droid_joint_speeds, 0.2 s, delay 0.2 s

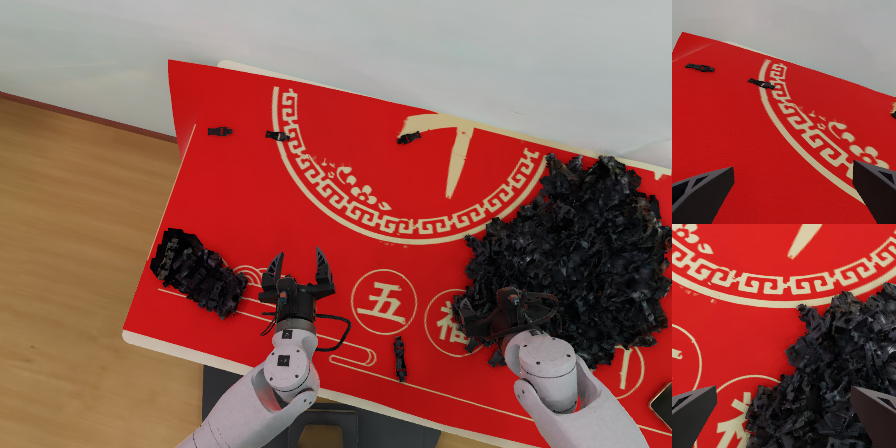R joints -22 12 1 -130 95 37 -21, 360 -325 178, 54 11 -83, 25 -97 3, 80. L joints 91 -75 -45 -113 -39 15 60, 447 44 135, 90 3 -43, 13 -97 22, 80. Camera 251 -34 1255, 23 1 -97, 3 -100 0

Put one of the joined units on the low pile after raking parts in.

[0.00, 0.00, 0.00, 0.00, 0.00, 0.00, 0.00, 0.00, -0.15, 0.04, 0.43, 0.11, -0.29, -0.17, 0.63, 0.00]
